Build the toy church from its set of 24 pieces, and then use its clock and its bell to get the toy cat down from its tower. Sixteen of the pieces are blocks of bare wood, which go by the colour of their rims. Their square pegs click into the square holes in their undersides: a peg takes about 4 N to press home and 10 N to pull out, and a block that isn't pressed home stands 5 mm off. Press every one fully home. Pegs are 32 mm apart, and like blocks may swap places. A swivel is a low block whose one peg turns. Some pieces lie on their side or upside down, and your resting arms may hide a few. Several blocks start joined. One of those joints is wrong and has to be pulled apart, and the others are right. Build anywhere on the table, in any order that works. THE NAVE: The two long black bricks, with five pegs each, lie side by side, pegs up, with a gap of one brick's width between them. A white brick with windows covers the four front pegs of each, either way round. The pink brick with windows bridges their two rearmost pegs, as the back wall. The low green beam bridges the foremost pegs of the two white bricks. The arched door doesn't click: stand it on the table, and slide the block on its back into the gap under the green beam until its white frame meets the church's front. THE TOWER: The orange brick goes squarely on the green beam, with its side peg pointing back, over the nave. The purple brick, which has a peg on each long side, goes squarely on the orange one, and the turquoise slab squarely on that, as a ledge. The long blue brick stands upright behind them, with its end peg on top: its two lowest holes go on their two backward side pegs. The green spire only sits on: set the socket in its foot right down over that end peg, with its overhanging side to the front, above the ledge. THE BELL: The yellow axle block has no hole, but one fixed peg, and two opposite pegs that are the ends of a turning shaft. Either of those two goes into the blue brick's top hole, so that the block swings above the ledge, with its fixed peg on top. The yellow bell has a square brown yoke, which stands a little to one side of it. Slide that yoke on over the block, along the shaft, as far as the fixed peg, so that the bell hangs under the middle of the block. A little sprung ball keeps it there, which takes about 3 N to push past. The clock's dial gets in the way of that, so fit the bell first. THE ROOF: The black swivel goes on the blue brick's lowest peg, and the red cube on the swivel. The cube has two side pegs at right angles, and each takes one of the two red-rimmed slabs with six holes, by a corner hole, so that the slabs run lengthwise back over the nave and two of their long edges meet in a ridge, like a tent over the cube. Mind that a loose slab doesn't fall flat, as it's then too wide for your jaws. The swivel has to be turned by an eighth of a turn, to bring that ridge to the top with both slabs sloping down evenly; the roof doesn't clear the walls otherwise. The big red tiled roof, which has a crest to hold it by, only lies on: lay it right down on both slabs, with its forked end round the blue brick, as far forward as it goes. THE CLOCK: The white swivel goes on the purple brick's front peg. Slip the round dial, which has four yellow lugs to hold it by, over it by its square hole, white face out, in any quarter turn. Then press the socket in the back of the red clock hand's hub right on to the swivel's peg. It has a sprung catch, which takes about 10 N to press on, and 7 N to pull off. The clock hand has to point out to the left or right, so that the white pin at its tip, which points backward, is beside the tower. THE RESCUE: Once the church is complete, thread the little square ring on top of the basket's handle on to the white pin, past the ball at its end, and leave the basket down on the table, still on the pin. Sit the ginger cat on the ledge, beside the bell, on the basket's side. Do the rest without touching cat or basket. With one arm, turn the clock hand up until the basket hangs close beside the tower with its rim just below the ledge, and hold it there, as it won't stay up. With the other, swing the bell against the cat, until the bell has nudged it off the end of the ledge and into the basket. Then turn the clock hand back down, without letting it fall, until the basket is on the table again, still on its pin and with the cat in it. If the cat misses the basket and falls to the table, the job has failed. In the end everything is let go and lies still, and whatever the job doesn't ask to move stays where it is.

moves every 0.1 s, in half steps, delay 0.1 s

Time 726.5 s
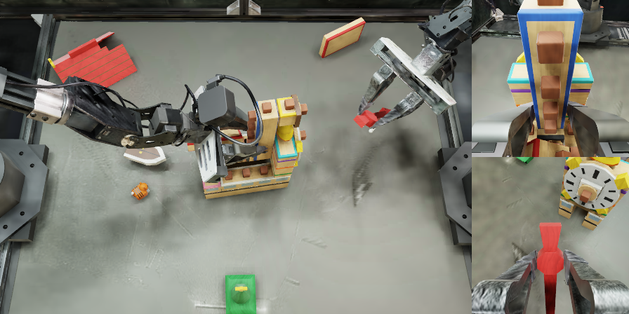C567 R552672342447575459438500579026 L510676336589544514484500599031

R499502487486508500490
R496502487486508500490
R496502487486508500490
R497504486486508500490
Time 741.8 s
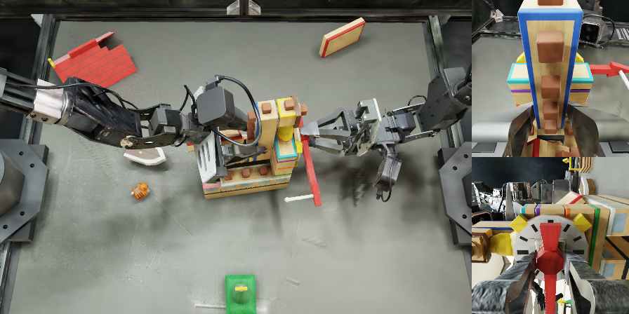C567 R525678337401500483500600501026 L510676335589543514484500599031

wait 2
L501496501
hold
R500498497500500500517 L501498501500502500522
R500498497499500501517 L501498501500502500522
R500498497500500500514 L501498501500500500518
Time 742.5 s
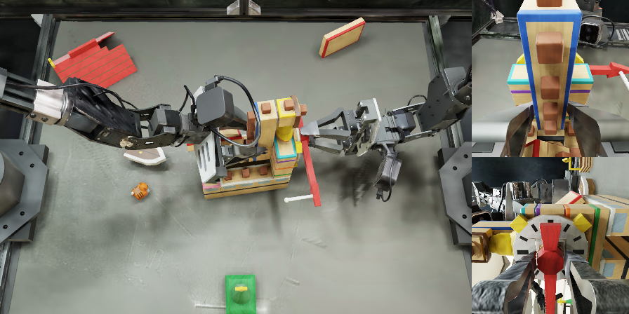C567 R525678337402501482500600501033 L510676336590542514485499599041

hold
R500502506 L500502497
R501504504 L499502496
R501502504 L500502494
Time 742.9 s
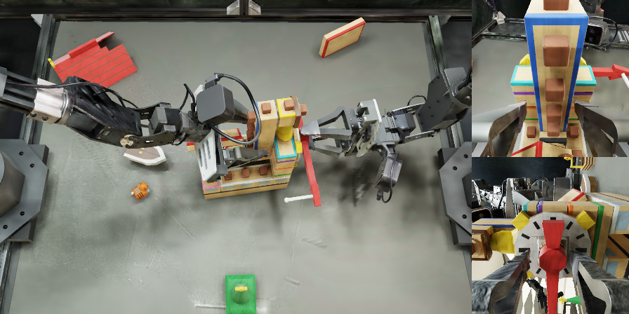C567 R525677336402500482500600501041 L510676336590542515484500599051

R514502506 L489496494
R525502506 L477494491
R524498507 L476492493
R528498506 L472496491
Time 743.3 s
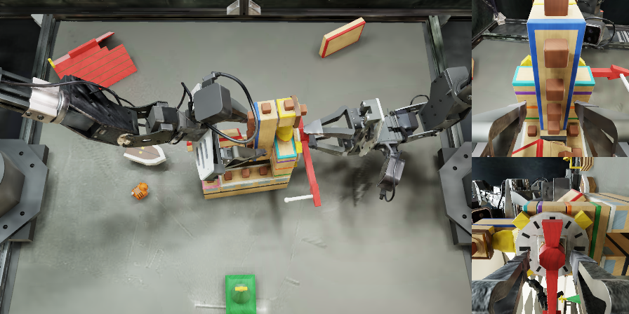C567 R527677337402500482500600501041 L509674336590542515484500599051

R533498502 L468496487
R537500503 L463494485
R527500505 L473498487
R527498502501500501513 L472500488
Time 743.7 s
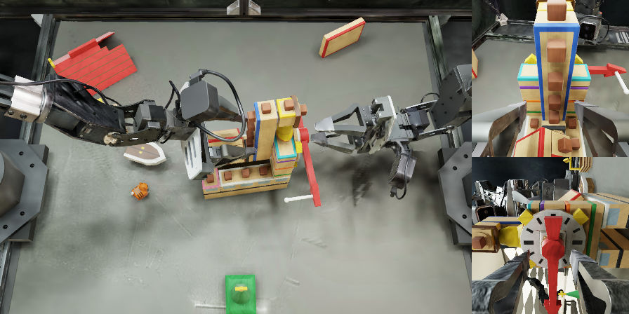C567 R531677338402500482500600501041 L505672336590541515483500599051

R528498500503500500513 L469498488
R533498502503500500507 L462498487
R534500500 L462494487
R525502500 L472500488
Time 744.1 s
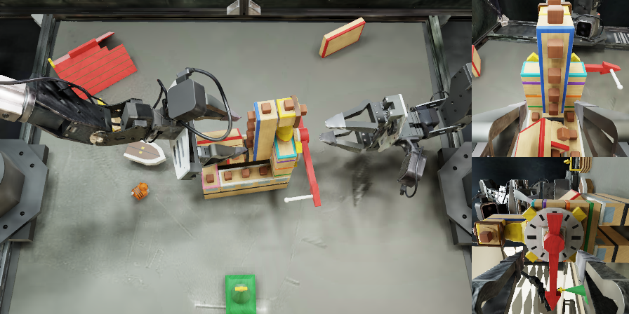C567 R536677339402500482500600502053 L501670335590541515483500599051

R514498497507496501500 L473502495500502503489
R509496492511494500500 L470500501499500501489
R506494492514492500500 L467496507499496501493
R506494492517492500500 L466496511497494500500
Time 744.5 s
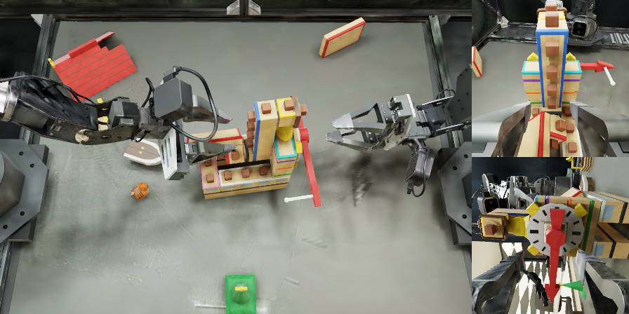C567 R538676338402500480499600506053 L497667334590540515484499599041

R506494494516492502500 L467500512497494500500
R504496499514494500500 L473502521497492500500
R501498499514496500500 L477504531497490500500
R501496499514496500500 L481504535497488500500
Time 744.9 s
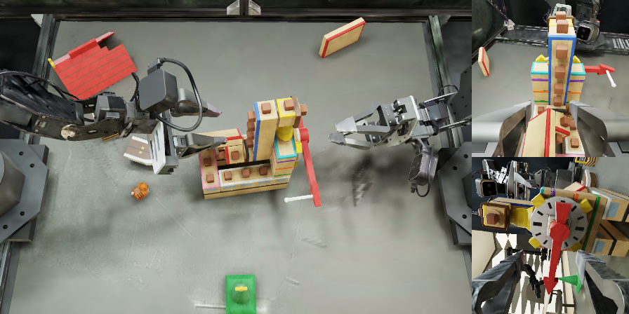C567 R539675337403502476498599514053 L493664336591539517481501598040

R503498500514496500500 L483504537499488499500
R501496501513494502500 L481506535497488497500
R501498501513496502500 L481502535497490497500
R501498501513496502500 L481502535497490497500
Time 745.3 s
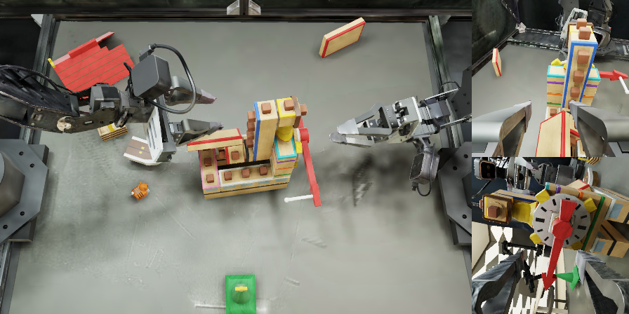C567 R539674336404503473497598521053 L491663342590536523475503597040

R501498501511498500500 L486506528497490500500
R501498504511498500500 L493512527499492501500
R501498501511496500500 L501516530499492501500
R501498504511496500500 L505518537499490501500
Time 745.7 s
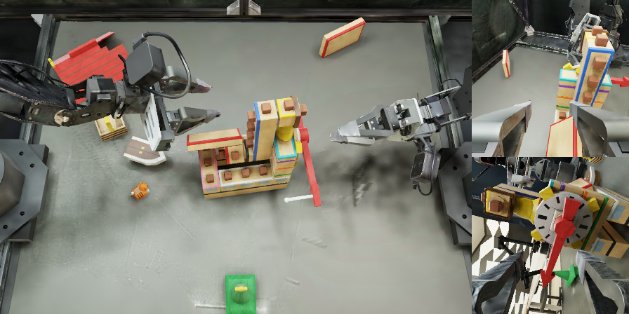C567 R539674336405505471497596526053 L490662346590535526470504595040

R503498503513496499500 L509516535499490501500
R503498503514496500500 L512512536500490500500
R503500503513496502500 L512514538500490500500
R501500504513498502500 L512514536499490501500
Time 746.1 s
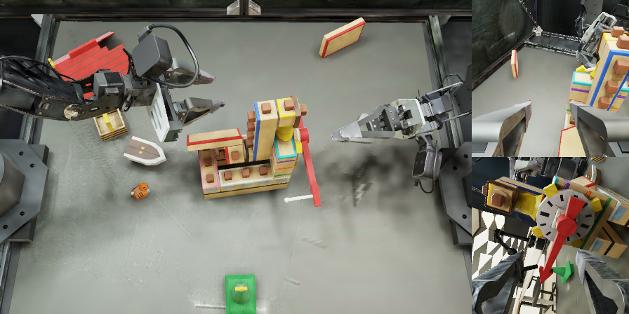C567 R540673335406507468496594533053 L491663352589534531466504594040

R501500504511498500500 L511512534499492501500
R501500504511498500500 L512514533499492501500
R503500506513498499500 L512518533500492500500
R503500506514498500500 L514520531500494500500
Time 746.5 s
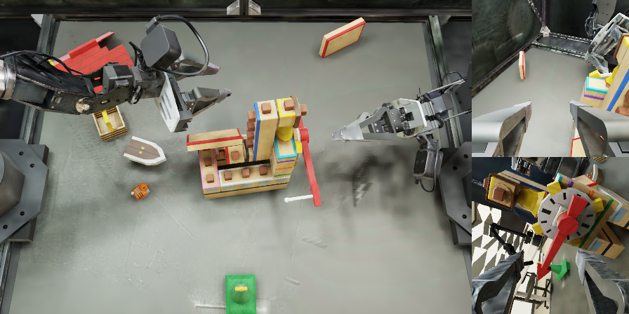C567 R540673335406509466495592538053 L494664357587534535462504592040

R503500506514496500500 L514518534500494500500
R501500507511496500500 L514520534500492503500
R501500507511498500500 L514518534500492503500
R503500506514498500500 L515518533499494501500
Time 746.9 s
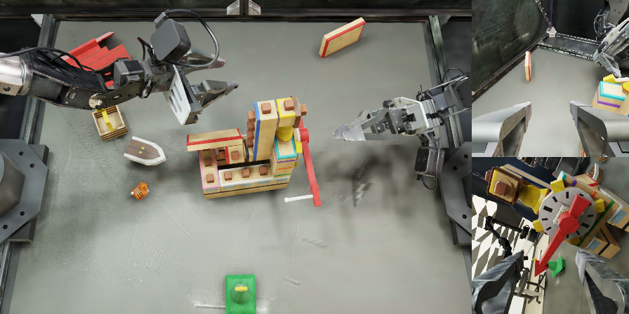C567 R541673335407511464494590544053 L496666362586534538459504591040

R501498504514498500500 L514518531499494501500
R501500507511498500500 L512520533501494501500
R501500507511498500500 L512520530501494501500
R501500507513496502500 L512522533500494500500
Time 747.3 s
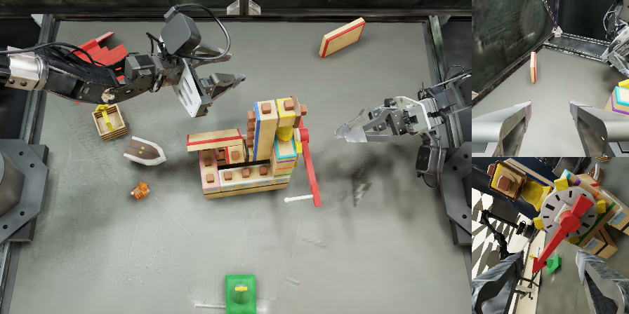C567 R542673334408514463493587549053 L499668367585534540456504590040

R503500506514496500500 L512524533499494501500
R500500506513496502500 L514522531500494500500
R501498504513496502500 L512522530500494500500
R501498507513498502500 L514522531500494500500
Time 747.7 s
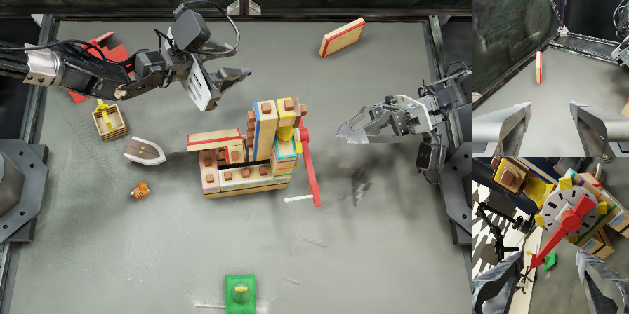C567 R542673334409516461491583555053 L502671371584534543454503589040

R501498507513498502500 L511520528
R501500507513498499500 L512518527500494500500
R500498506511496500500 L514520528
R500500506513496502500 L517520528
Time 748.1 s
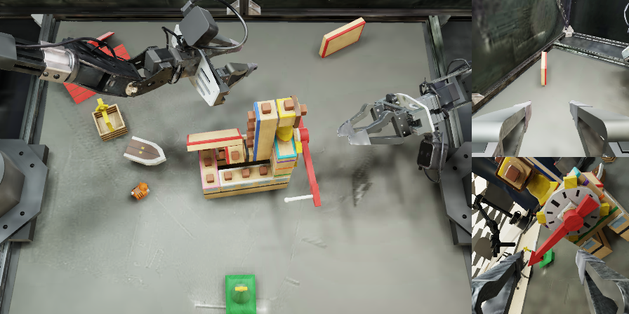C567 R543672334410518460490580560053 L504673376583534545452503587040

R500498506513496502500 L517524528500496500500
R501498507513498502500 L515520530
R500498508513498502500 L515520527500496500500
R500498506513496502500 L517520528
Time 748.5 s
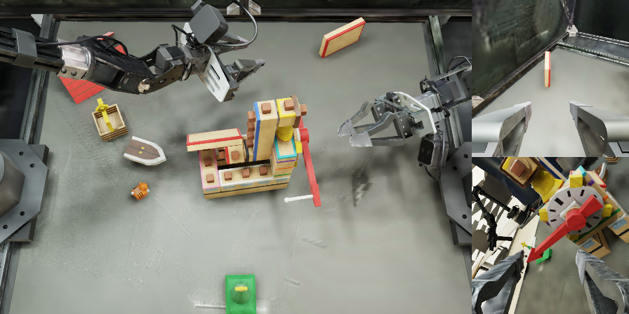C567 R543672333411521459488576564053 L507676380582533546451502587040

R500498506511496500500 L515520524500496500500
R500498506511496500500 L515520524
R500498506513496502500 L520518523501496499500
R500498506513496502500 L520520523
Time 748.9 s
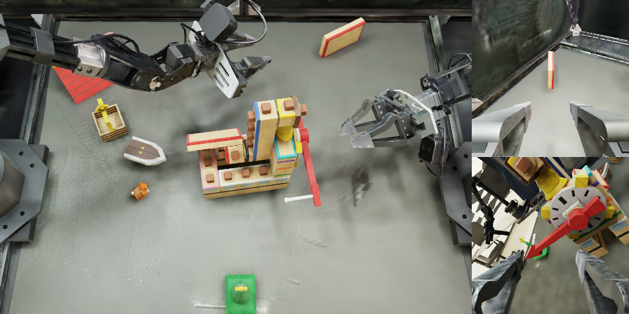C567 R543672333413523457485572568053 L511679383582533547449502586040

R499496504513496502500 L522518523
R499496504513496502500 L520518523501498499500
R499498504513496502500 L520522523
R500498503513494502500 L521520521503498497500
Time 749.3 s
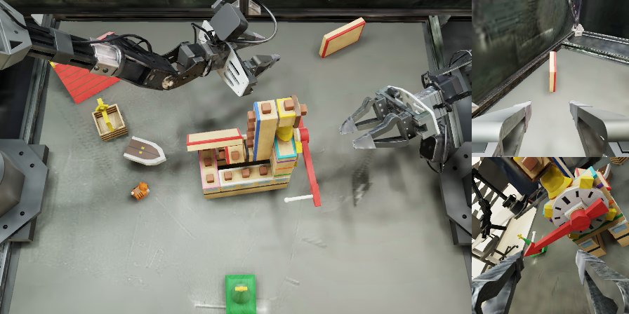C567 R544671333414525456483567572053 L515682386582532548449501586040

R500498503511494503500 L520518520
R499496504511494503500 L520516517
R500496503511494503500 L520520520
R499496504513496502500 L522518514500498497500
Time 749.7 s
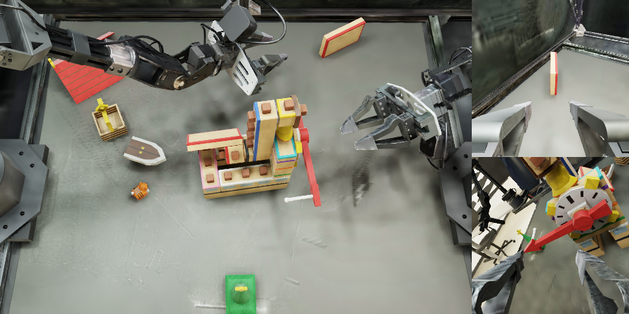C567 R544671332415527455480563575053 L519685389582531548449501586040

R500496503514496503500 L521522516500498497500
R499496504514494503500 L522518514503500497500
R497496503513494502500 L524520513
R497496503513494502500 L525516514
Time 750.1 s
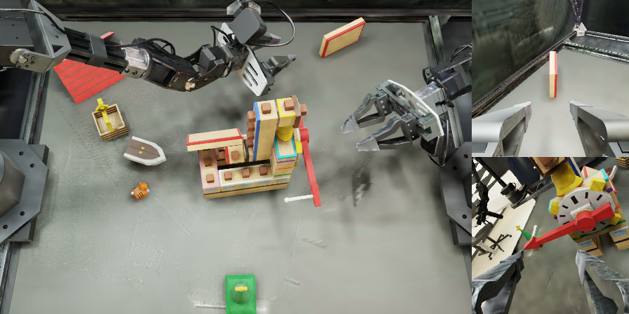C567 R545670332416529454478558578053 L524689391582530549449500586040

R497494503511494503500 L521516513501500496500
R499496501513494504500 L520516512
R500496500514492503500 L520520514
R499494501516492502500 L520520514501500499500
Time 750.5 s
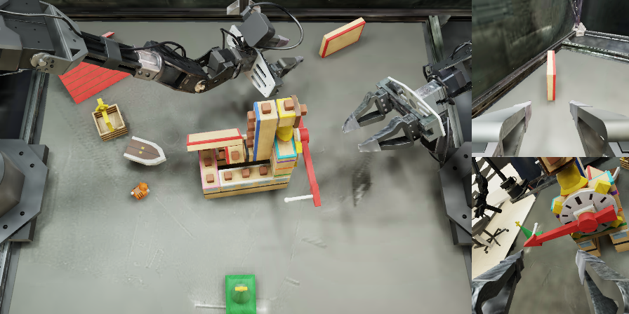C567 R545670332418531453475554581053 L528692393583528548450500586040

R499494501516492502500 L521520513
R499496501517492503500 L521520513501500496500
R499494501517492503500 L521520513
R500494503520490503500 L522516514
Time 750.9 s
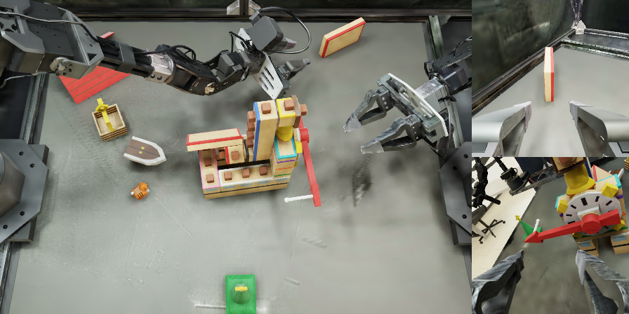C567 R546669331420535452471547583053 L532696394583527548450499587040

R501494504521490504500 L522512517
R501494504523488503500 L525510520501500499500
R500494503523490503500 L521510519
R503492506528486503500 L521512519
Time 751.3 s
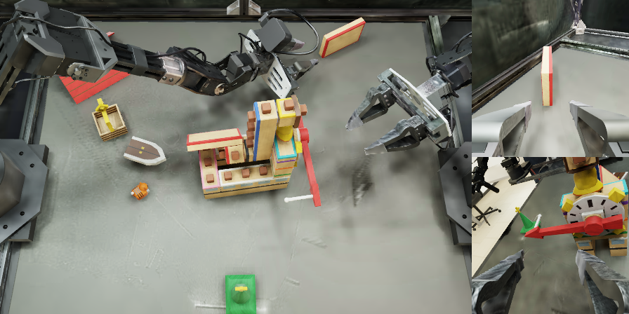C567 R547668331422539451465537586053 L537699396584526548451499587040

R506490506535482505500 L522508520
R501492507528488503500 L517502514
R503492509530488505500 L507500510
R504490510537484503500 L501498507
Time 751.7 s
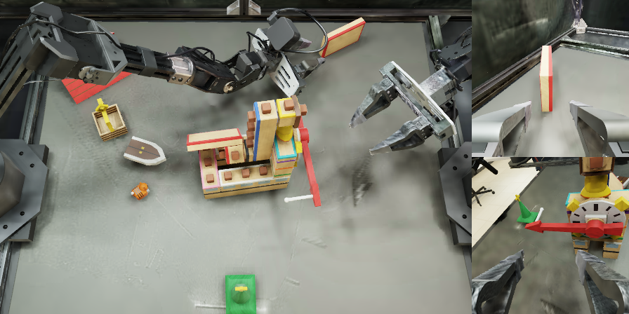C567 R548667331425546452458523588053 L540701398584526548451499587040

R507486513542482503500 L497498506
R507484516544482505500 L497496506
R507484518544482505500 L497496506
R508484520545482503500 L497494506
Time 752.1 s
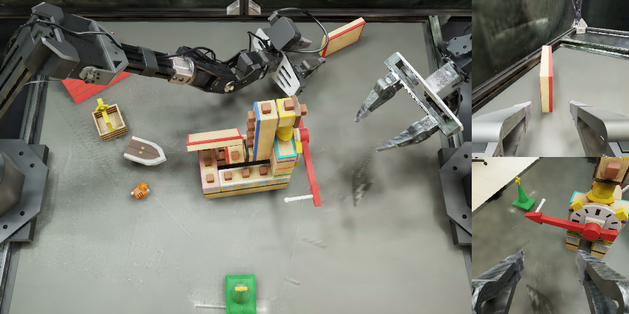C567 R550665332429556456449502586053 L540701399584526548451499587040

R507484518545480503500 L499494504
R508484517544478502500
R507486516544476499500
R507486513542476501500 L500494500
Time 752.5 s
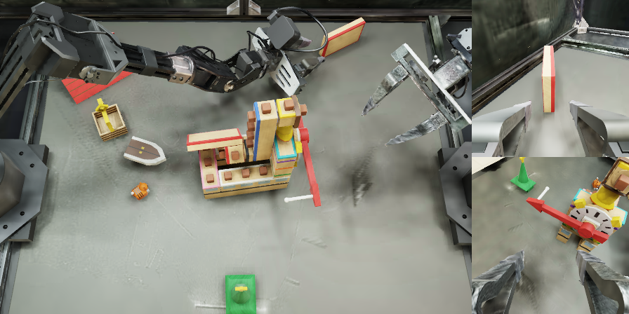C567 R553663333434566463439482577053 L540701399584526548450499587040

R506488509541474499500
R506490506540472498500
R503490506538470496500
R503490506538470496500
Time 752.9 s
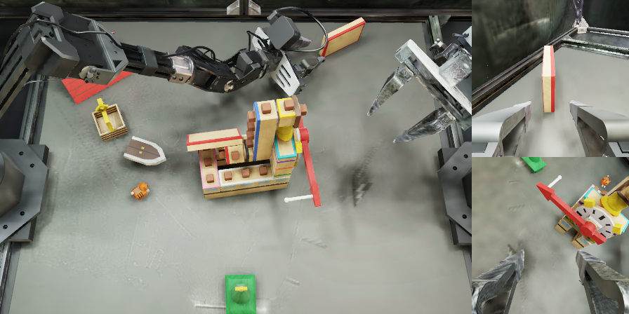C567 R555662333441575469428468561053 L540701399584526548450499587040

R501488510538470496500
R501488510537472498500 L500494500
R497488511528478500500
R496488513525482500500
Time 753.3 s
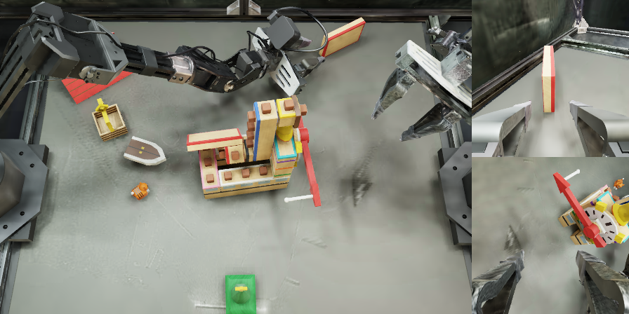C567 R557661333448582475418461542053 L540701399584526548450499587040

R494486514525482500500
R496484513527480502500
R493486513521486502500
R493486513518486502500
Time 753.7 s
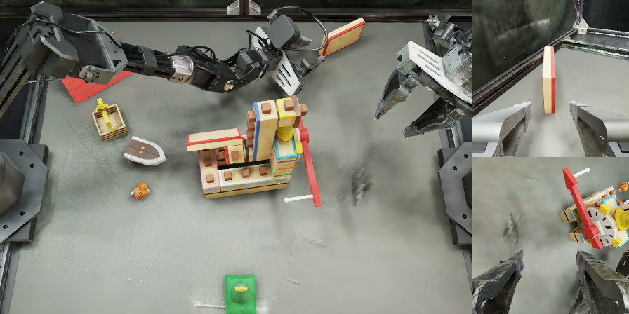C567 R558660334451585481414458529053 L540700399584526548450499587040

R493486513518486502500
R493484513521484502500
R493482513524484502500
R491486511517488503500
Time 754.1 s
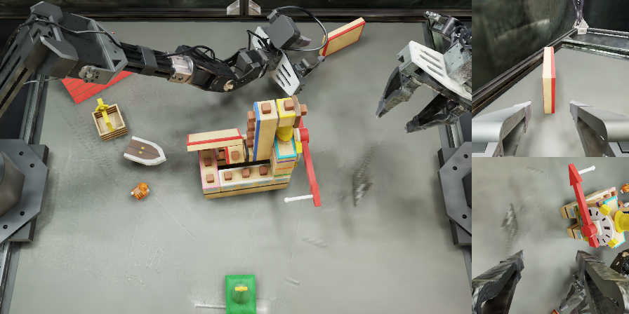C567 R558659334453587486412456519053 L540700399584526548450499587040

R490490510510492502500
R490492510506496503500
R491492508506496503500
R490492507506496503500
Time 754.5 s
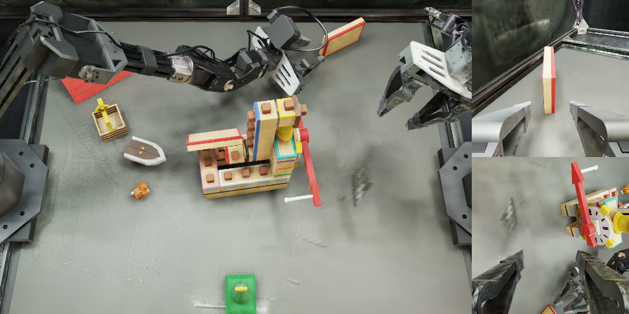C567 R558658335454588488412455515053 L540700399584526548450499587040

R490494507
R491494506
R494496506
R497498503
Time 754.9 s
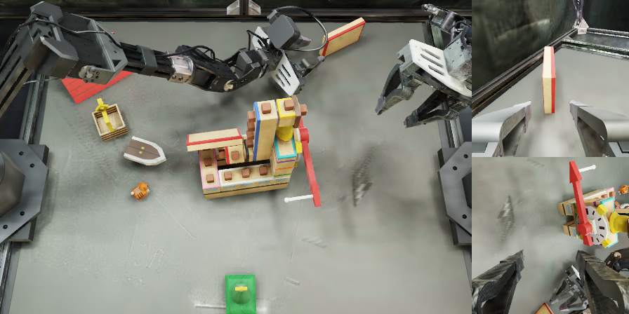C567 R557657335453587489412454512053 L540700399584526548450499587040

hold
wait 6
L511504509
L522506517
L529514524
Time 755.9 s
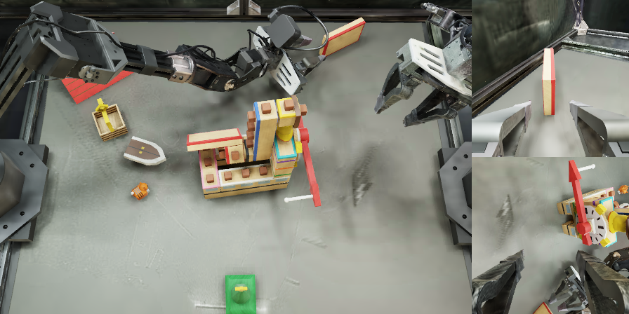C567 R557657336453587489412454512053 L541699400584525548450499587040

L532530524
L528530520
L522528514
L521524510
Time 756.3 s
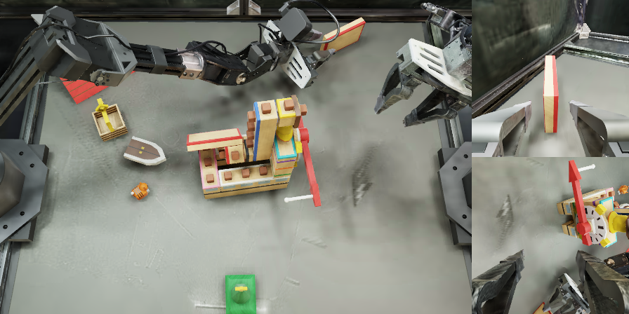C567 R557657336453587489412454512053 L546700403584525548450499587040

L518526510
L515526513
L517520512
L513522510
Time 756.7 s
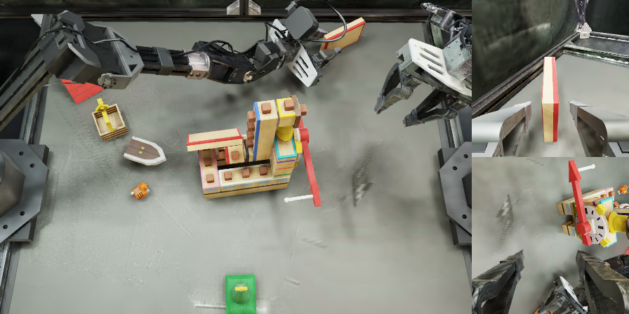C567 R557657336453587489412454512053 L550701405584525548450499587040

L513522510
L513524510
L511522509
L506520506
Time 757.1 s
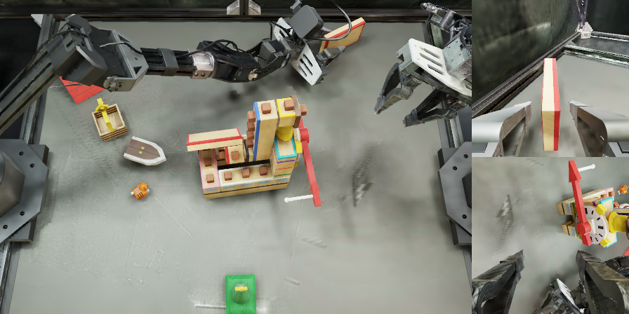C567 R557657336453587489412454512053 L552702406584525548450499587040

L501518504
L501516501
L501518501
L501518501
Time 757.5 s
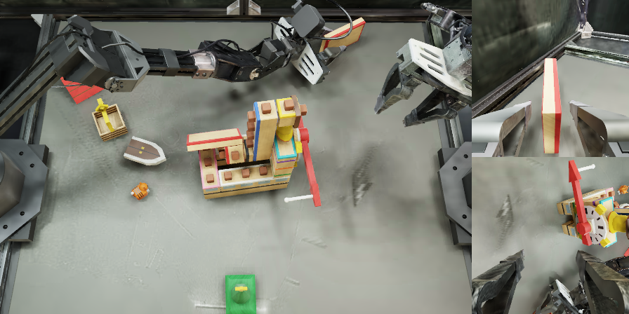C567 R557657336453587489412454512053 L552702407584525548450499587040

L501512501
L500508500
hold
hold
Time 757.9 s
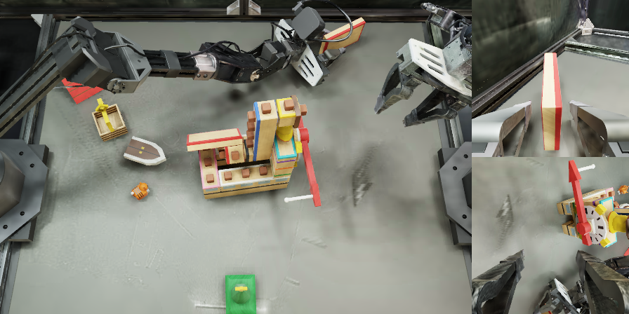C567 R557657336453587489412454512053 L552704407584526548450499587040

hold
hold
L500500500500498497460
L500502500501500499460
L500500500500500500475
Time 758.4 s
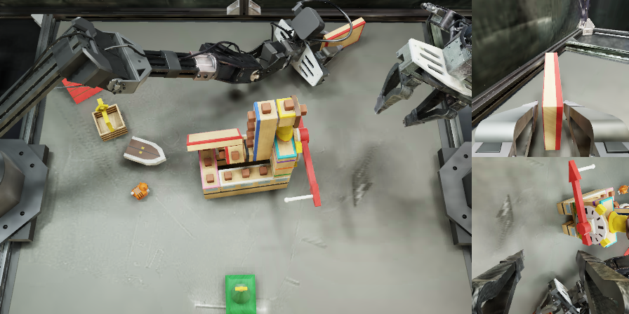C567 R557657336453587489412454512053 L552704407584526549450499587021

L500502497500500500486
L500502500500500500486
L500500497500500500486
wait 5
L499484496
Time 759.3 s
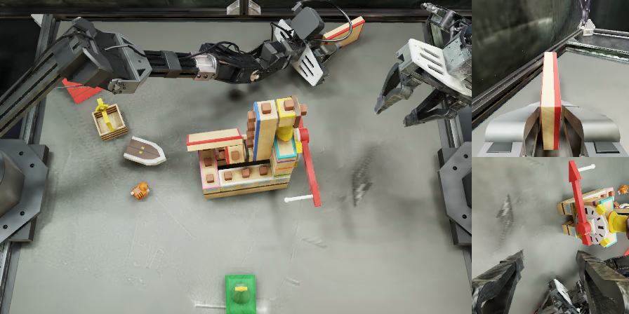C567 R557657336453587489412454512053 L552704407583525549450499586015

L496468496
L497444497
L501416499
L503396497
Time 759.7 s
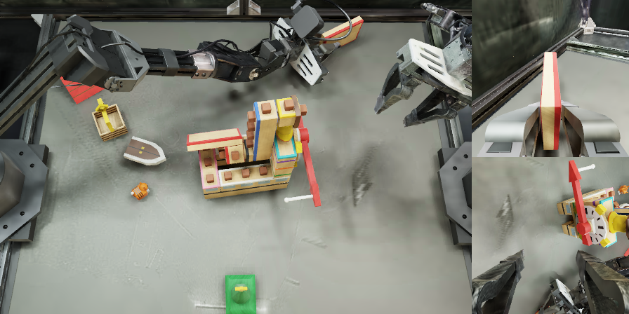C567 R557657336453587489412454512053 L551702407583527549449499586015

L500392492500500494490
L490378479499500487490
L483366463496500482490
L477356447496502479490
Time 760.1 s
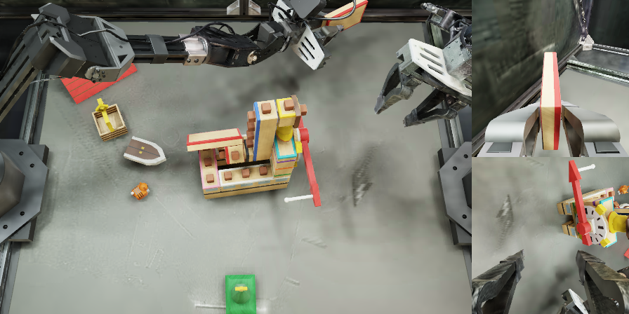C567 R557657336453587489412454512053 L549687407583525550449500586015

L471356439495502477490
L461362434496502476490
L454366436496502476490
L444378434495504477490
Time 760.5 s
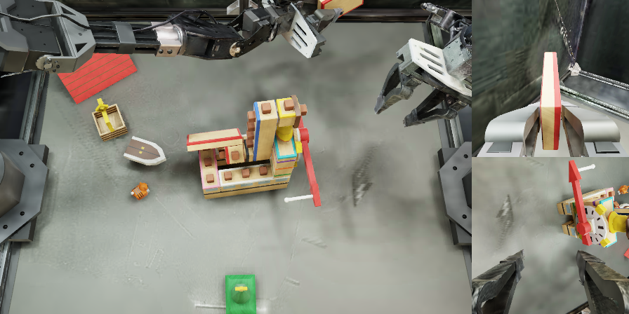C567 R557657336453587489412454512053 L543665398586516549449509586015

L439384431493504479490
L439396420492506477490
L440410410490508476490
L452434410489510480490
